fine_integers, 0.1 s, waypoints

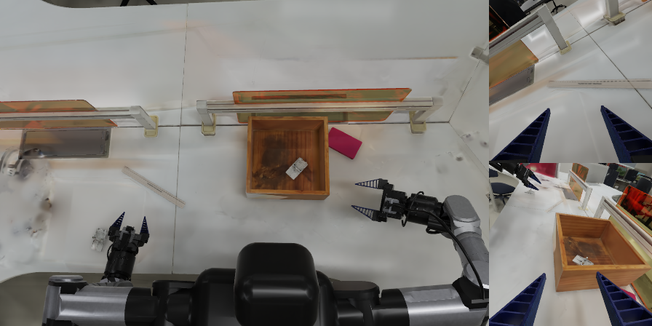R 312 -302 233, 25 91 -34, 96 -17 24, 71. L 250 481 122, 91 -2 -41, -18 -92 -36, 74. Camera 139 -10 1406, 24 6 -97, 1 -100 -6
31233,-30224,23321,-15489,-15408,-13333,7107,24962,48139,12170,-24229,5262,-15754,7359

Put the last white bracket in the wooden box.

31233,-30156,23393,-15489,-15420,-13337,7204,24189,49993,11595,-24026,5489,-15765,7466
